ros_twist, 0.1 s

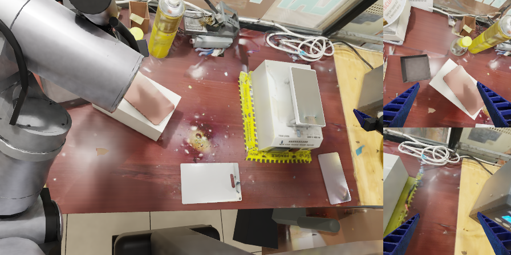R 364 -537 151, 75 -4 -66, 10 -98 18, 103. L 422 237 246, 54 -6 -84, 16 -97 17, 101. Camera 146 211 717, 26 -28 -93, -7 -96 27

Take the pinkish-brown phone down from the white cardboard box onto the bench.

right_twist: {linear: {x: -0.070, y: -0.014, z: -0.076}, angular: {x: -0.09, y: 0.44, z: -0.22}}
right_gripper: {position: 0.103}
left_twist: {linear: {x: 0.009, y: -0.012, z: 0.002}, angular: {x: 0.04, y: 0.06, z: 0.04}}
left_gripper: {position: 0.098}
